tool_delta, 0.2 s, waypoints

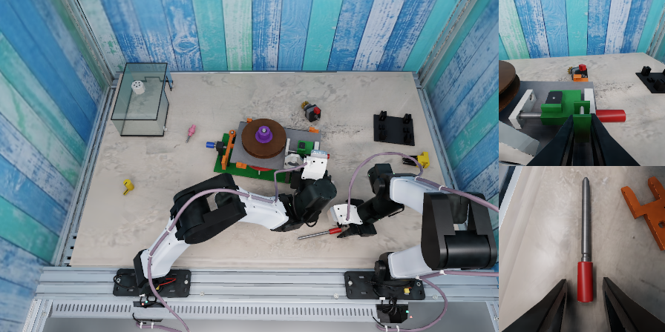R 238 935 323, -57 81 -14, -21 2 98, 34. L 164 830 493, 19 18 97, 98 -3 -18, 14. Camera 949, -1 87 49, 100 2 0

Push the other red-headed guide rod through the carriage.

R502503502498500499499 L500500500499500500486
